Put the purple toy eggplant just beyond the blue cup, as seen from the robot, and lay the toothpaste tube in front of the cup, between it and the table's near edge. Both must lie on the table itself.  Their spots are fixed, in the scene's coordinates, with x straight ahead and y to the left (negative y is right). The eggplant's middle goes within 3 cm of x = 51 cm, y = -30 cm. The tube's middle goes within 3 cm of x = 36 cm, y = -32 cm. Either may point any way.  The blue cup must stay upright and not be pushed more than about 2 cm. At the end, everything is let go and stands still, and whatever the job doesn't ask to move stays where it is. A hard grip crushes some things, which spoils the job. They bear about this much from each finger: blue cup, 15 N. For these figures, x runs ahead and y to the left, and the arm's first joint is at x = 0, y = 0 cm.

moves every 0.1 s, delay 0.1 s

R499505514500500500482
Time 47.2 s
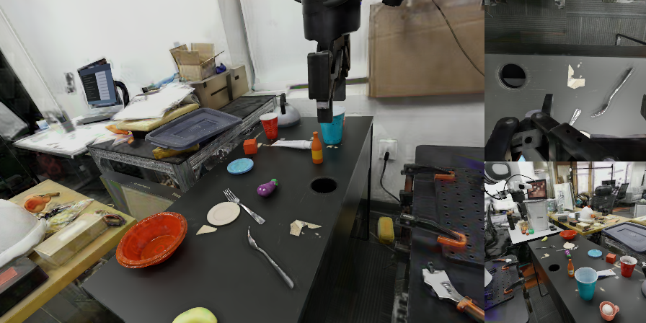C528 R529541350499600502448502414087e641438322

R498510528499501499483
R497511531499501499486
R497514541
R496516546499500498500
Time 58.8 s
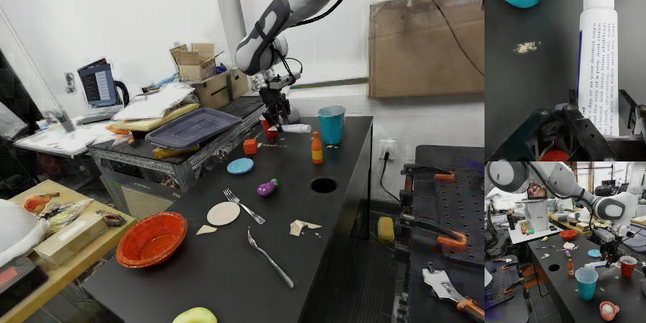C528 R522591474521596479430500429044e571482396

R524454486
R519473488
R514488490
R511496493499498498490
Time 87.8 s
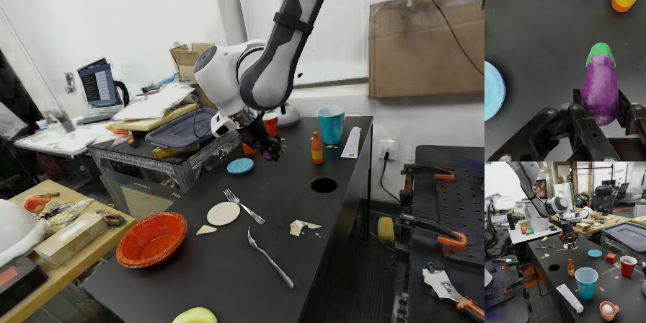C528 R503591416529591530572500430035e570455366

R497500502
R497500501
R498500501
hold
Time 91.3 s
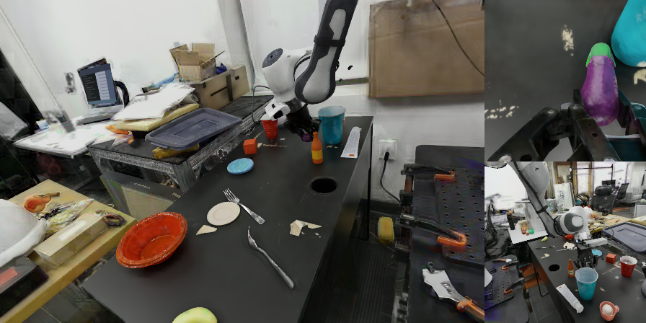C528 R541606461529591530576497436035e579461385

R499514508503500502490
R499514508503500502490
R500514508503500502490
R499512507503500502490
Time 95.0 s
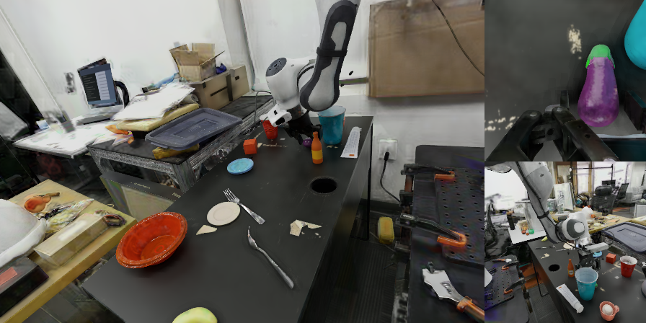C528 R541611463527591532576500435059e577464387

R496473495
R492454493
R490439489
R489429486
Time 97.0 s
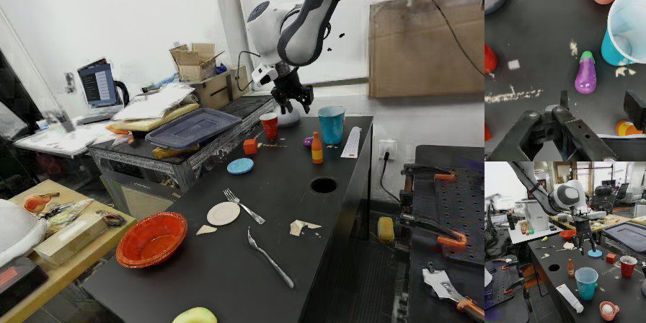C528 R535575459527591533577500436059e588447371

R499503501
R498503500
R499502500
hold
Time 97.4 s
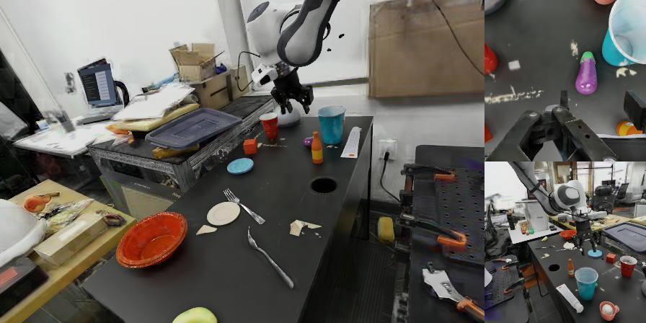C528 R535576459527591532577500436059e587447372

hold
hold
hold
hold
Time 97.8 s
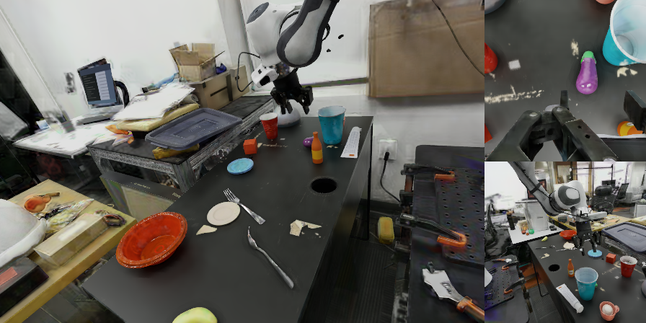C528 R534576459527591532577500436059e587447372

hold
hold
hold
hold
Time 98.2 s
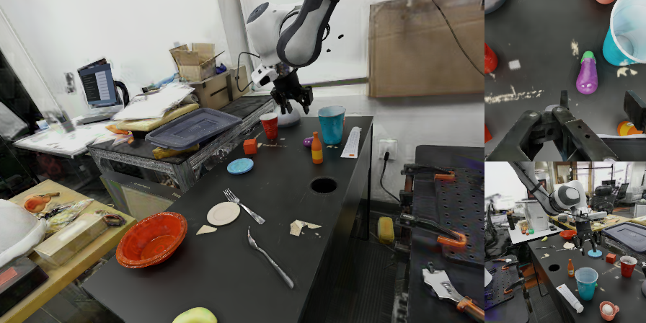C528 R534576459527591532577500436059e587447372

hold
hold
hold
hold
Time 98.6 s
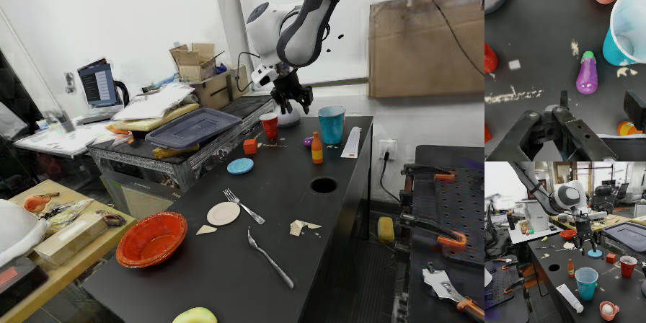C528 R534576459527591532577500436059e587447372

done
